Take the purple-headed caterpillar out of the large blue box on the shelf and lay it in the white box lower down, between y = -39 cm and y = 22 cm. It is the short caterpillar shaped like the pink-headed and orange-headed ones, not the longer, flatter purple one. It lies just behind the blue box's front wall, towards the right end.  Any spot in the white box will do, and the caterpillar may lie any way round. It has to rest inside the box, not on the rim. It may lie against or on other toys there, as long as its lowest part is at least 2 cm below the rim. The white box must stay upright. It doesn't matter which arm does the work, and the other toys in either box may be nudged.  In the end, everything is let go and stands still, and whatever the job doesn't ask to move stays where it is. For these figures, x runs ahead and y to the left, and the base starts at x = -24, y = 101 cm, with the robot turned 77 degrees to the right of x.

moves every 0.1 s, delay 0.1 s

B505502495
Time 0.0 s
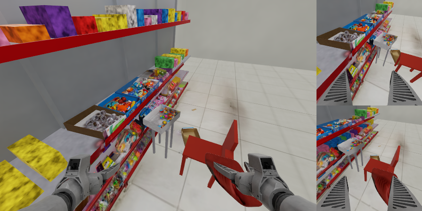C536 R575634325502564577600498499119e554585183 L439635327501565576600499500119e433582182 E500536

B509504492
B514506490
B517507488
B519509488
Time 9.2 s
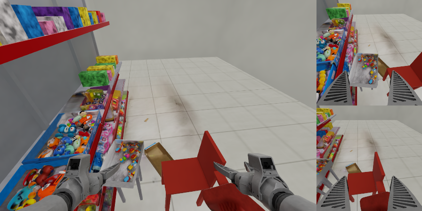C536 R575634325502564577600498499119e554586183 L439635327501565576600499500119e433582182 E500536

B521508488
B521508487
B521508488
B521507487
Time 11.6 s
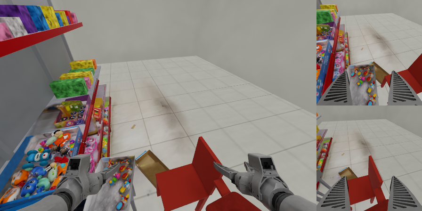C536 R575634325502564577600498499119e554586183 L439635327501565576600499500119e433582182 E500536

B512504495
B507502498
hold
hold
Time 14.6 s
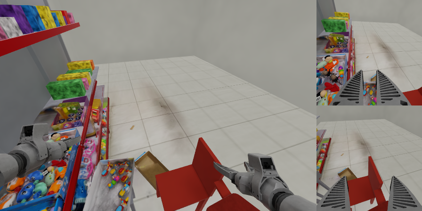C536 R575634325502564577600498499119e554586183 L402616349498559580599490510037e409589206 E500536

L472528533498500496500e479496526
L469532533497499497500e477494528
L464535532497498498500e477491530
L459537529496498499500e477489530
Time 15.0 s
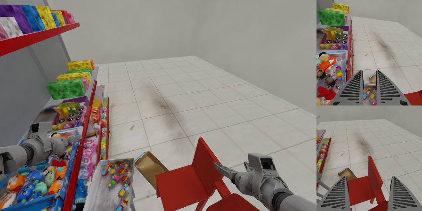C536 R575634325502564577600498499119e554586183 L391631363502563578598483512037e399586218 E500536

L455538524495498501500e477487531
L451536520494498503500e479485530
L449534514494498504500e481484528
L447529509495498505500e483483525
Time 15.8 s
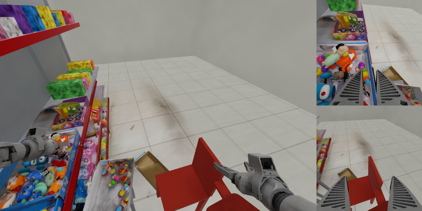C536 R575634325502564577600498499119e554586183 L356656371493573568598492518037e387576236 E500536

L479505497498499503500e496494507
L490502499e498497503
L497501500
hold
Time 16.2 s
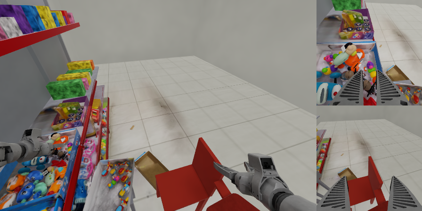C536 R575634325502564577600498499119e554586183 L351658371491574566598495520037e385574238 E500536

hold
hold
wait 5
L498503503e500501504
L494510510501500498500e502503513
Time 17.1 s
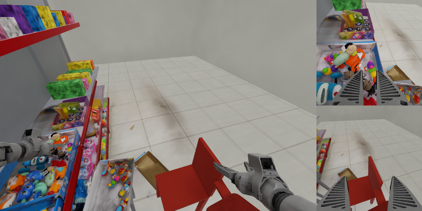C536 R575634325502564577600498499119e554586183 L351658371490575566598495519037e386574241 E500536

L492516519502500497500e504505524
L494521524502501497500e506506531
L499521526502502497500e506505534
L503516523501503497500e506502531
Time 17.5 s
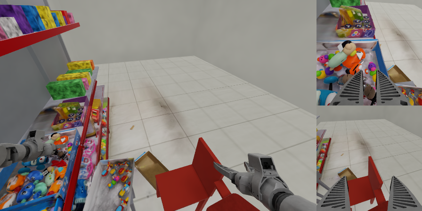C536 R575634325502564577600498499119e554586183 L349667377494574567598493517037e387575248 E500536

L504509516501502498500e504501521
L503501509e502500508
L501500503
hold
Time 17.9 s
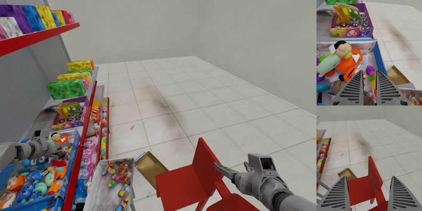C536 R575634325502564577600498499119e554586183 L350670381497574567598491515037e388576255 E500536

hold
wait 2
L501501502
L501501503
L501501505
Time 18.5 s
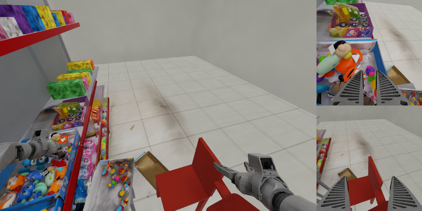C536 R575634325502564577600498499119e554586183 L350670382497574567598490515037e389576256 E500536

L501501505
L501501504
L500502503
L500504503
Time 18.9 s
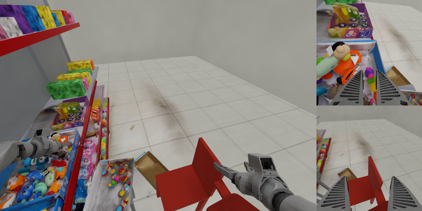C536 R575634325502564577600498499119e554586183 L350671384497574567598490515037e389576258 E500536

L500504503
L500503503
L500502503
L500503503
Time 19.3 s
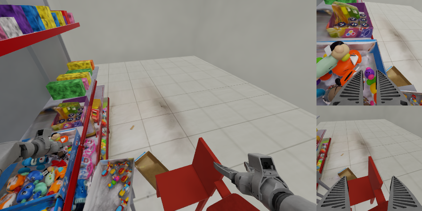C536 R575634325502564577600498499119e554586183 L350672385497574567598490515037e389576260 E500536

L500503503
L500503503
L500503503
L500503503
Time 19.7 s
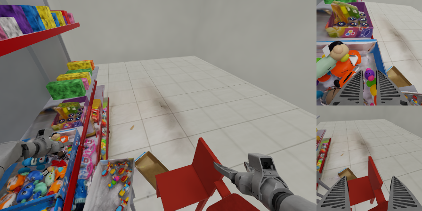C536 R575634325502564577600498499119e554586183 L350673386497574567598490515037e390575262 E500536

L500503503
L500503503
L500504503
L500504504
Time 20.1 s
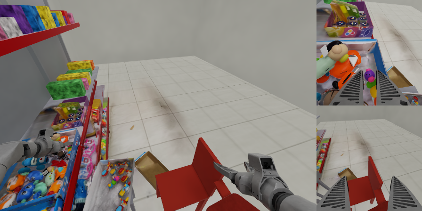C536 R575634325502564577600498499119e554586183 L350675387497574567598490515037e390575264 E500536

L501503504
L501502504
L500503502
L500502501
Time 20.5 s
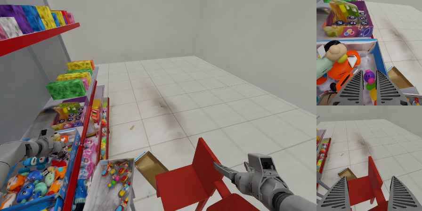C536 R575634325502564577600498499119e554586183 L350676388497574567598490515037e391575266 E500536

hold
hold
hold
L500500500500500500463
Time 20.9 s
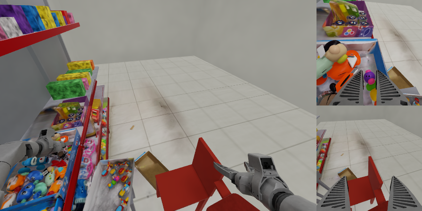C536 R575634325502564577600498499119e554586183 L350676388497574568598490515037e391574266 E500536

L500500500500500500463
L500500500500500500472
L500500500500500500472
L500500500500500500472
L498489503
L496479506
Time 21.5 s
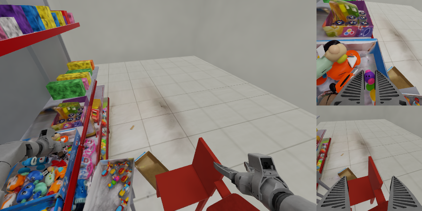C536 R575634325502564577600498499119e554586183 L350675389497574568598490515030e390574266 E500536

L495464506
L497455505
L504453498501499500490
L512455491
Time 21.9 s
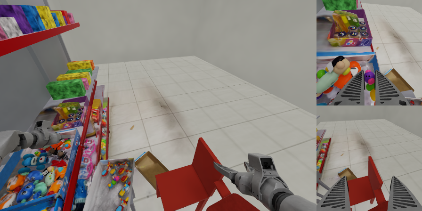C536 R575634325502564577600498499119e554586183 L349660392497573569598490515030e389573262 E500536

L528467485503497500490
L539473485506494501490
L551484482506494501490
L553484483506494500490
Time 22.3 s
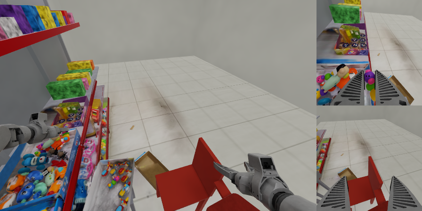C536 R575634325502564577600498499119e554586183 L357642388489567574597492522030e392581249 E500536

L551482484507494500490
L550480486508494500490
L549479486508494500490
L548477486508493500490e539522477
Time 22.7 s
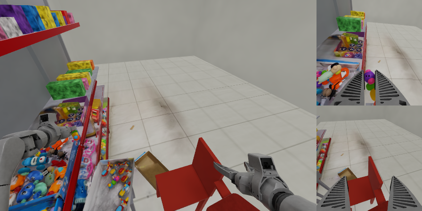C536 R575634325502564577600498499119e554586183 L375632383480558579595492530030e406596238 E500536

L531489490504496499490e521510485
L512498495
L502501498
L502500500
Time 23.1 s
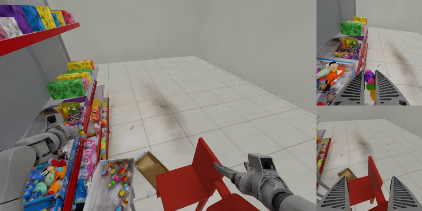C536 R575634325502564577600498499119e554586183 L384628380476554581593490534030e415601233 E500536

L502501500
L502501499
hold
hold
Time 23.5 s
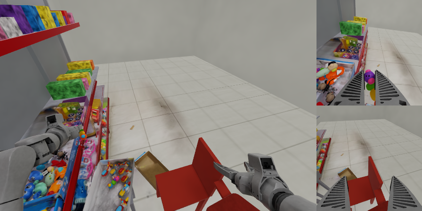C536 R575634325502564577600498499119e554586183 L384628380476554581593490534030e415601232 E500536

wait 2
L501511499499500499490e500500498
L505540496497500497490e503501494
L511578488494499495490e508502488
L515612473490498494490e513503482
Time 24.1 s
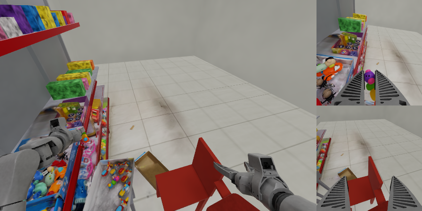C536 R575634325502564577600498499119e554586183 L387639379478556580593488534029e416601231 E500536

L523633455488498495490e515503478
L532639437487500496490e517502475
L539633423487502497490e517501475
L542613420488503499490e515500477
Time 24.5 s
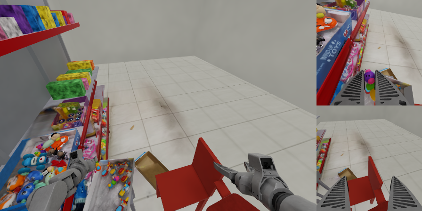C536 R575634325502564577600498499119e554586183 L398689361482570569592487537029e422602223 E500536

L538585428490503500490e512499481
L523550452494503500490e508499488
L509520480e504500495
L502504496
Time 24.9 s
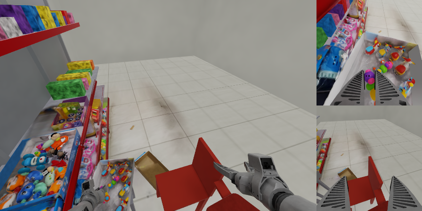C536 R575634325502564577600498499119e554586183 L410719337486578561593490534029e426602216 E500536

hold
hold
hold
L500501501
L501504500
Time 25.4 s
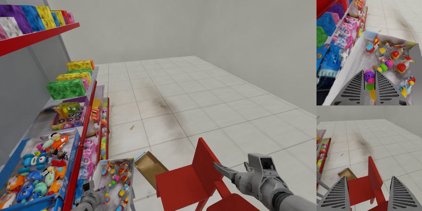C536 R575634325502564577600498499119e554586183 L410719337486578561593490534029e426602216 E500536

L501505500
L500504502
L500502502
L500502502
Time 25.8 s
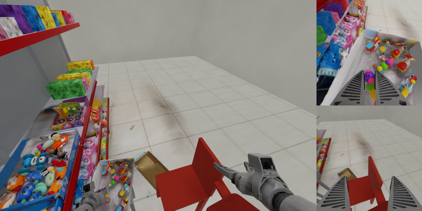C536 R575634325502564577600498499119e554586183 L411721336486578561594490534029e426602217 E500536

L500503502
L500504502
L500504502
L500503502
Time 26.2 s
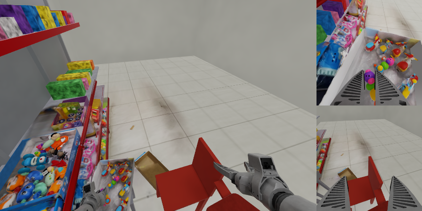C536 R575634325502564577600498499119e554586183 L411723336486578561594490534029e426602218 E500536

L500503502
L500503502
L500504502
L500504502
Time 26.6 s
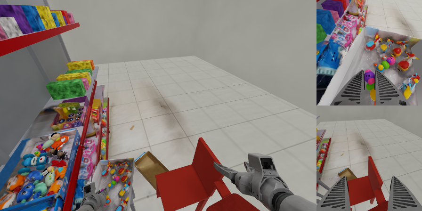C536 R575634325502564577600498499119e554586183 L411724336486578561594490534029e426603219 E500536

L500503502
L500502503
L500503503
L500504502
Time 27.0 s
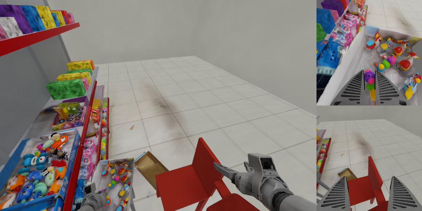C536 R575634325502564577600498499119e554586183 L411726336486578561594490534029e426603220 E500536

L500504502
L500502502
L500502502
L500503502
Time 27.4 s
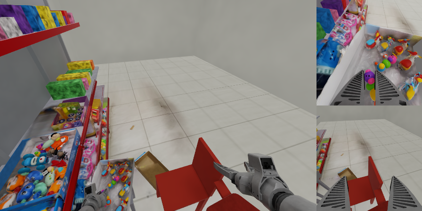C536 R575634325502564577600498499119e554586183 L410728336486578561594490534029e426603221 E500536

L500504502
L500504502
L500503502
L500503502
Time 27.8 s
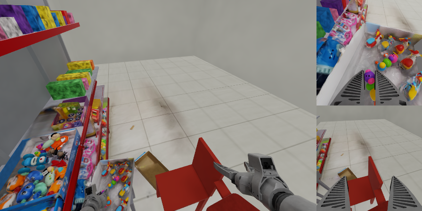C536 R575634325502564577600498499119e554586183 L410729336486578561594490534029e426603222 E500536

L500503503
L500504502
L500500500
L500500500
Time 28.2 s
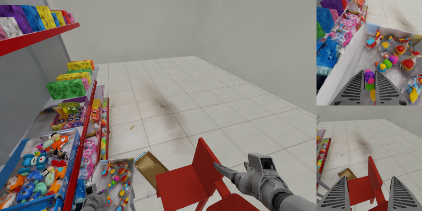C536 R575634325502564577600498499119e554586183 L410730337486577562594490534029e426604223 E500536

hold
hold
hold
L500501499500500500527
L500501499500500500527
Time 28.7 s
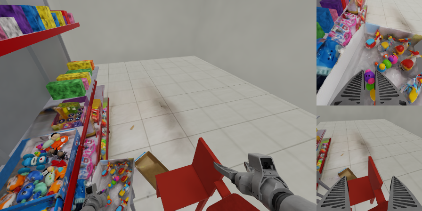C536 R575634325502564577600498499119e554586183 L410730337486577562594490534030e426604223 E500536

L499501499500500500525
L499499501501500500505
hold
hold
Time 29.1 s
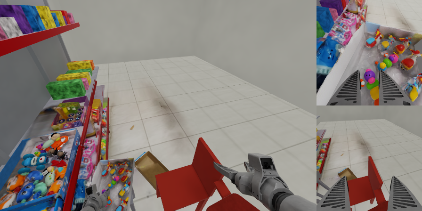C536 R575634325502564577600498499119e554586183 L410730337486577562594490534054e426604223 E500536

hold
L501490498
L502480496
L505468490
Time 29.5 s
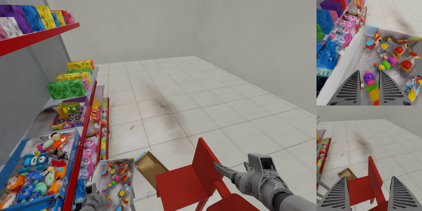C536 R575634325502564577600498499119e554586183 L410725338486576563594490533054e427603219 E500536

L509459486
L513455482
L516454479
L518453478
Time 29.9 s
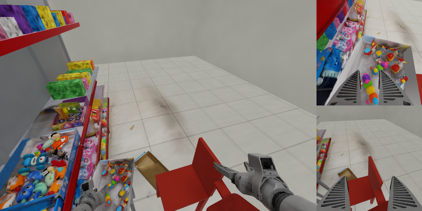C536 R575634325502564577600498499119e554586183 L413709334485576563594490533054e428599208 E500536

L519453478
L512473485
L505493491
L502502496
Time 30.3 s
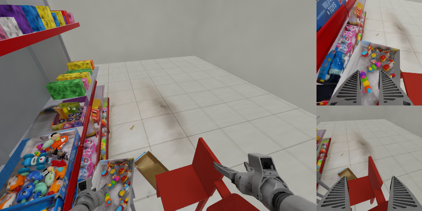C536 R575634325502564577600498499119e554586183 L418695328485577563594491533054e430594198 E500536

L502501498
L502501498
L502501498
L501501498
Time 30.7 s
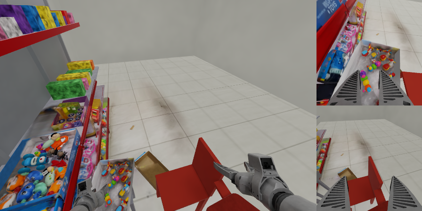C536 R575634325502564577600498499119e554586183 L419695328486577562594490534054e430594197 E500536

hold
hold
hold
hold
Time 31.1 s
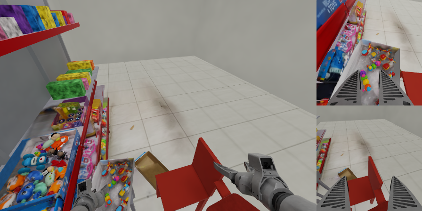C536 R575634325502564577600498499119e554586183 L419695328486577562594490534054e430594197 E500536

hold
hold
hold
hold
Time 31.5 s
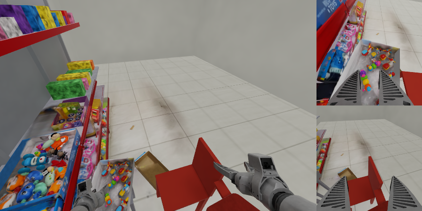C536 R575634325502564577600498499119e554586183 L419695328486577562594490534054e430594197 E500536

hold
hold
hold
hold
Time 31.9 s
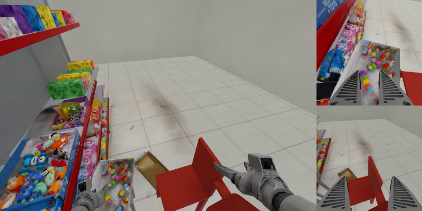C536 R575634325502564577600498499119e554586183 L419695328486577562594490534054e430594197 E500536

hold
hold
hold
hold
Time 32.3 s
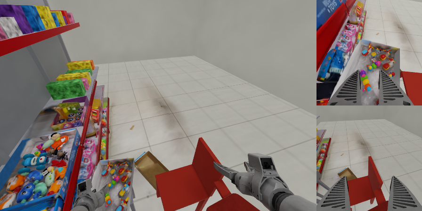C536 R575634325502564577600498499119e554586183 L419695328486577562594490534054e430594197 E500536

done
